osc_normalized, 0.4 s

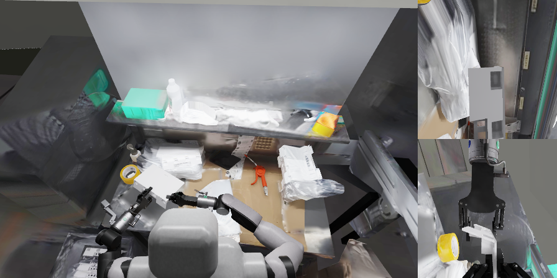R 340 158 576, 18 98 1, 19 -5 98, 4. L 376 252 554, 85 -49 -20, 20 -5 98, 42. Camera -97 -54 1542, 63 2 -78, -1 -100 -3

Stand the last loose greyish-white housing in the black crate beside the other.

[0.000, 0.000, 0.000, 0.000, 0.000, 0.000, -0.13, 0.000, 0.000, 0.000, 0.000, 0.000, 0.000, 1.00]
